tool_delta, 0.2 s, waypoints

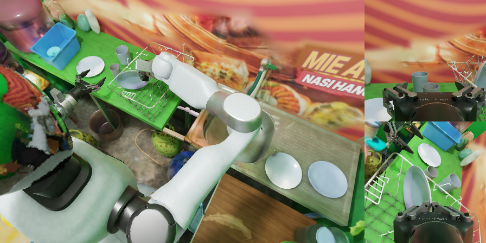R -214 758 684, -52 66 54, 15 -55 82, 6. L -427 791 705, 49 5 87, 87 0 -49, 102. Camera 1224, 0 88 48, 100 0 0

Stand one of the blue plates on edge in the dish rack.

R495494509502499501494 L500500500500500500500
